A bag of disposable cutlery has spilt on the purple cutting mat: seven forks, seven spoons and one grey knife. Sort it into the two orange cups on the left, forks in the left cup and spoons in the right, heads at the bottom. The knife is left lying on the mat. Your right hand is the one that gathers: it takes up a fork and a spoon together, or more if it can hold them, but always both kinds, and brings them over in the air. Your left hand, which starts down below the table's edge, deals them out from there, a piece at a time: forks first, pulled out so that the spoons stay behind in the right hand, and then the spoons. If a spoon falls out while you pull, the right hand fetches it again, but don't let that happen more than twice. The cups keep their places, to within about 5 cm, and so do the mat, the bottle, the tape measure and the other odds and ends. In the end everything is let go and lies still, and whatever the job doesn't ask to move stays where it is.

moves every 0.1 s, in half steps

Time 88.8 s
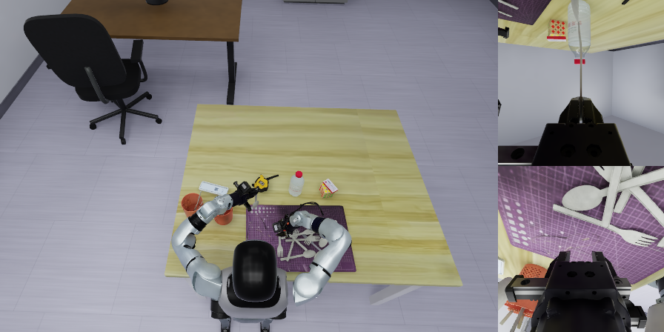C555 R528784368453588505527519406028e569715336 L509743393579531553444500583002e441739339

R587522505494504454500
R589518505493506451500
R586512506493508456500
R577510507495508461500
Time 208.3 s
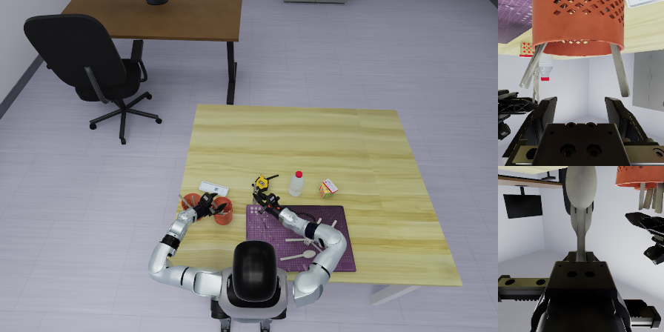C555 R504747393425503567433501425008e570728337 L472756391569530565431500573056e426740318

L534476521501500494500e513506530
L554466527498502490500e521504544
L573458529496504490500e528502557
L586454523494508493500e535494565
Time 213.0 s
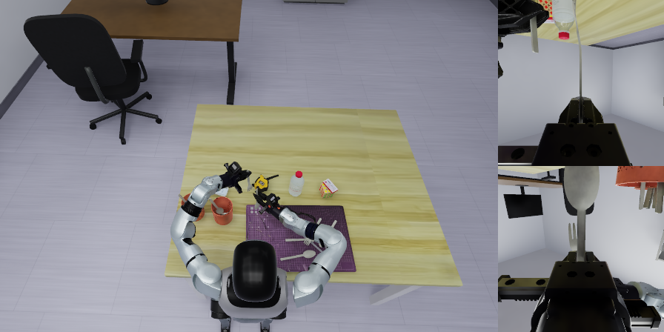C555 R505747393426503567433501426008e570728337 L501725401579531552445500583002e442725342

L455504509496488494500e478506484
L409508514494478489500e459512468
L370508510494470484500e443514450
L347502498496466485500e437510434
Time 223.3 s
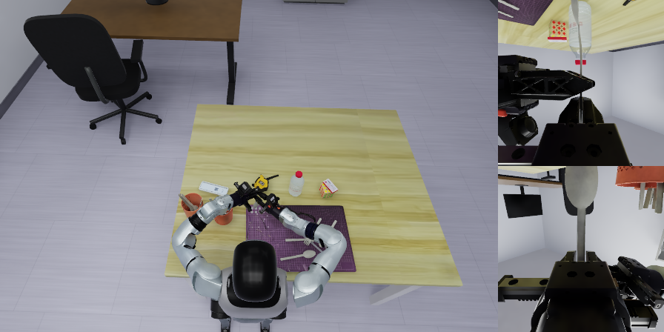C555 R504747393425503567433501425020e570728337 L510744393579531553444500583002e442739339

R501500503500502500516
R501500503 L503496499
hold
hold
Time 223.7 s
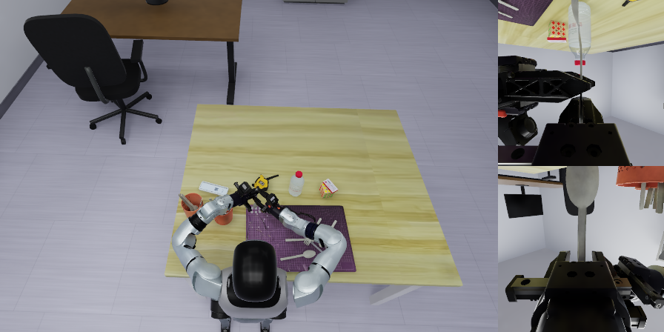C555 R505747393426503567433501426029e570728336 L510744393579531553444500583002e442739339

hold
R520494478506496496500
R540492456511492494500
R525488456523482488500
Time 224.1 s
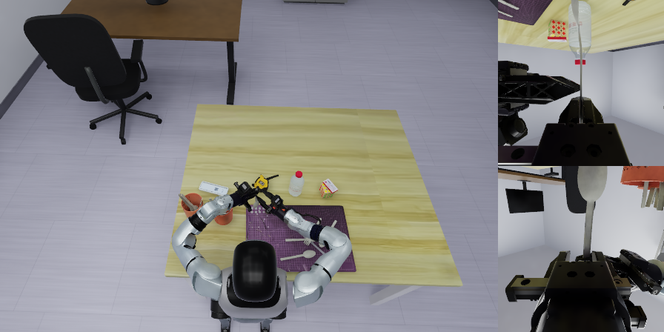C555 R510745391425501566434507425029e573727334 L510743393579531553444500583002e442739339

R497492466528474486500
R487498479532474481500
R493498486533476479500
R494506484531476474500
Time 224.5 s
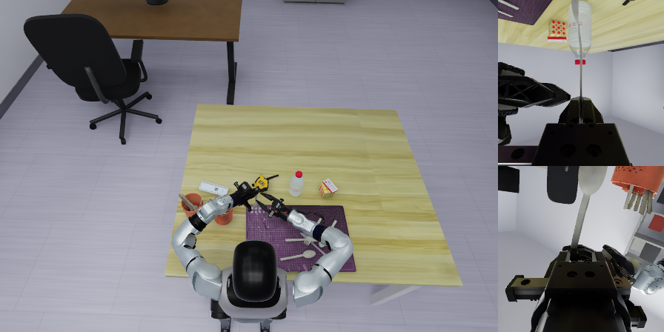C555 R508744387416498554448527419029e574726333 L510743393579531553444500583002e442739339

R496510483529476473500
R499516482527476472500
R501520483528476471500
R503526484526476470500
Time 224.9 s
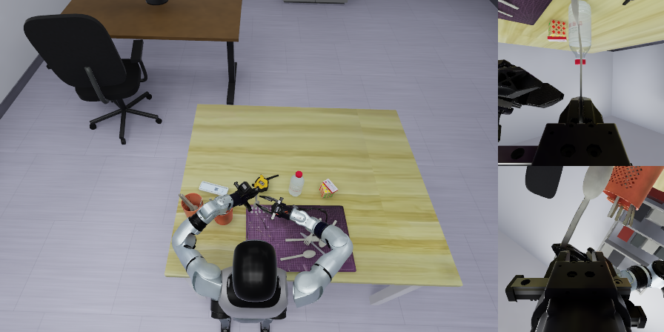C555 R507745384409504541466548419029e574726334 L510743393579531553444500583002e442739339

R504532484525476467500
R511538485521478466500
R514540487519478465500
R519544486518480464500
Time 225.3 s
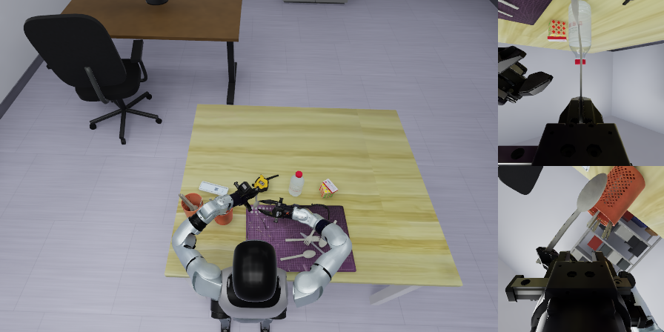C555 R509751381406518529489563424029e573725334 L510743393579531553444500583002e442739339

R523548488518480462500
R527550488516480461500
R533552490515480461500
R538554492511482459500
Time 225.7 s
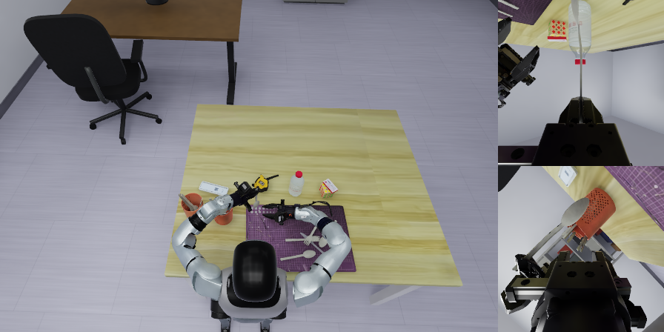C555 R513759378409537520513571431029e572725335 L510743393579531553444500583002e442739339

R542556494510484456500
R548556494508484456500
R553558494507484457500
R558556496505486457500
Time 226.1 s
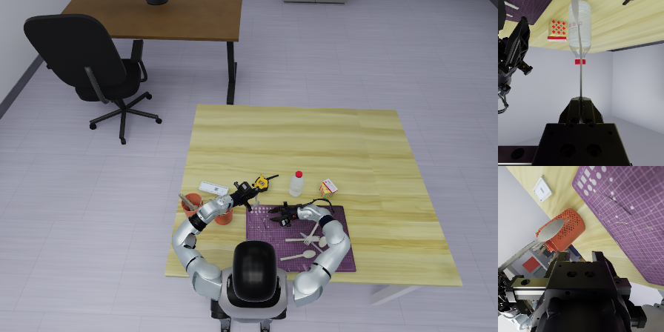C555 R520768377419557514538568437029e571724336 L510743393579531553444500583002e442739339

R562554496504488454500
R569552497503490453500
R573552496502490455500
R580550497500490454500
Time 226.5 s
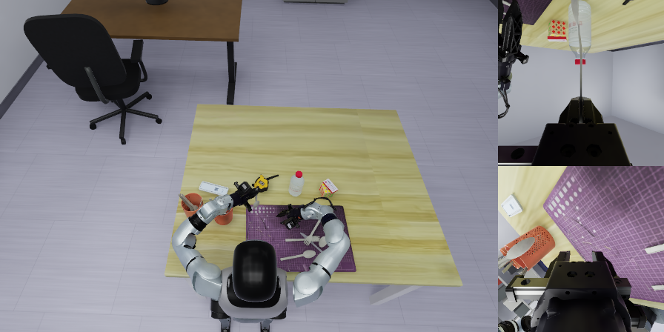C555 R531777376436576510559557442029e571724336 L510743393579531553444500583002e442739339

R580546495498490454500
R587540496497492451500
R589536495497494451500
R594532494496496453500
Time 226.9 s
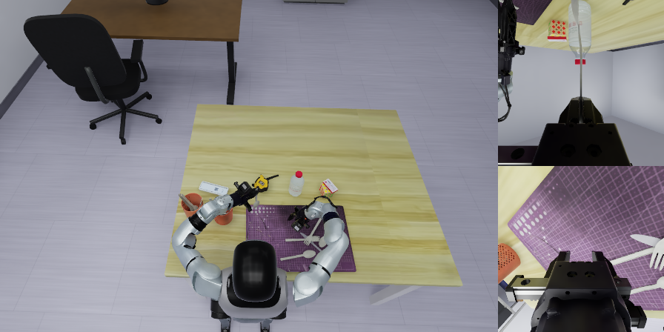C555 R544783376458590506575538446029e570723337 L510743393579531553444500583002e442739339

R595530492494496454500
R570520495494498467500
R564512493495500470500
R567510491495500470500
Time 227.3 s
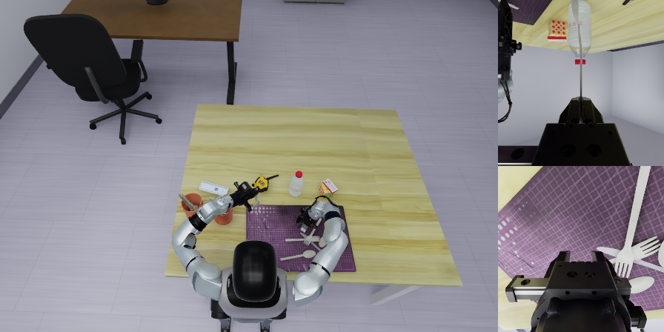C555 R554786375475597503582523447029e569723337 L510743393579531553444500583002e442739339

R569510492494500467500
R551508493495502476500
R542506494495502481500
R542504494496502483500
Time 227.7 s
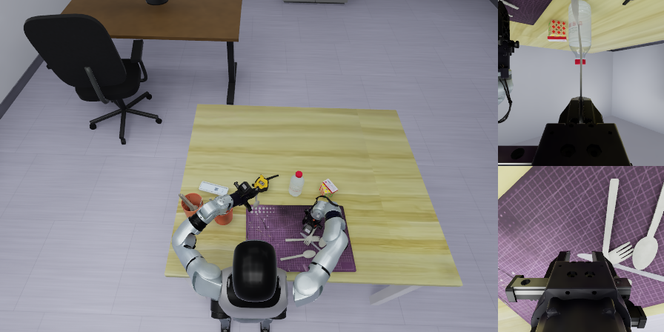C555 R561787374487599500584512447029e569723337 L510743393579531553444500583002e442739339

R544502495497502481500
R537502494496502483500
R535502495496502485500
R533502494497502486500
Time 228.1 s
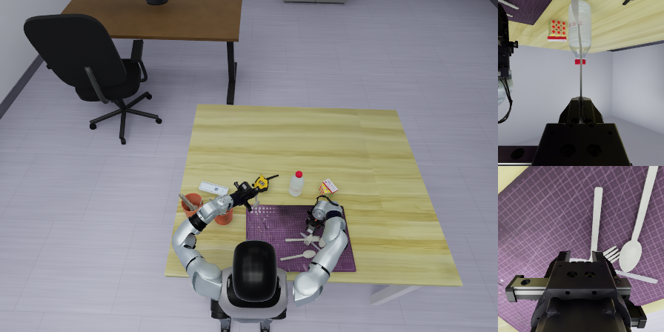C555 R565787374493600499585505448029e569723337 L510743393579531553444500583002e442739339

R533502494497502486500
R534504493497502486500
R528502495497502488500
R523502497498502490500
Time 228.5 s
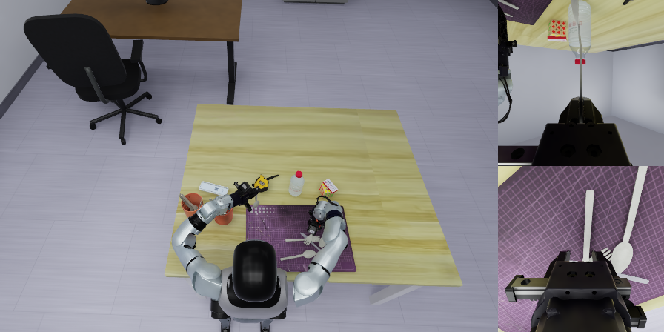C555 R568788373498600498586501448029e569723337 L510743393579531553444500583002e442739339

R519500497499502493500
R517502496
R515502496
R514502497
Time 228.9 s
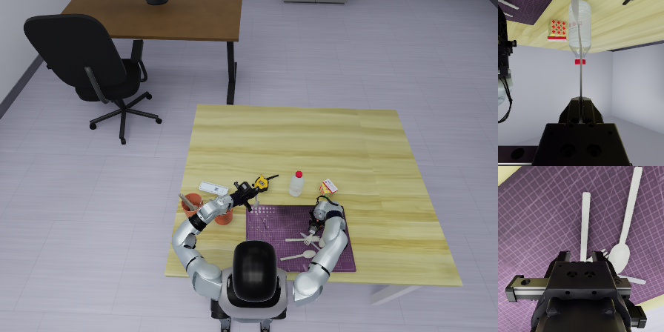C555 R569788373499600497585499448029e569723338 L510743393579531553444500583002e442739339

R512500498
R509500499
hold
hold
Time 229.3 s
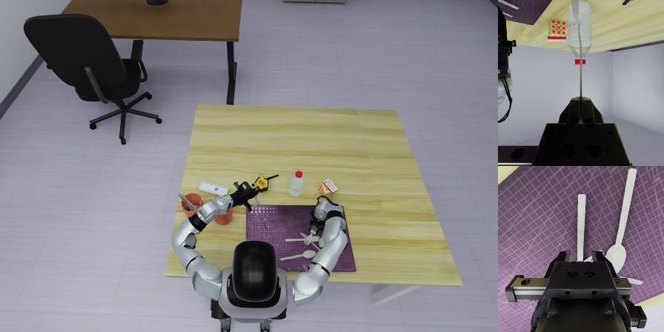C555 R570788372501600497585498448029e569723338 L510743393579531553444500583002e442739340

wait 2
L500488500
L500476500
L498470499
L496468498
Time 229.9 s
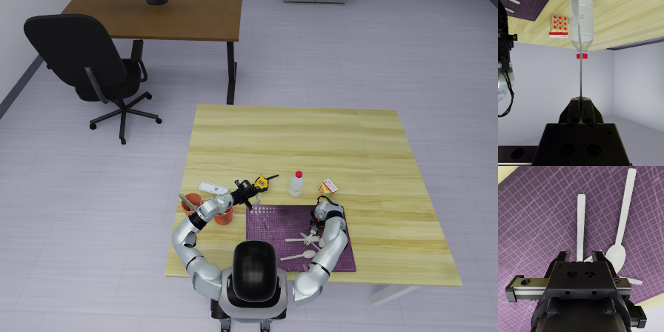C555 R570788372501600497585498447029e569723338 L510739392580530552445500584001e442737341

L496470500
L496468500
L495470502
L495470502
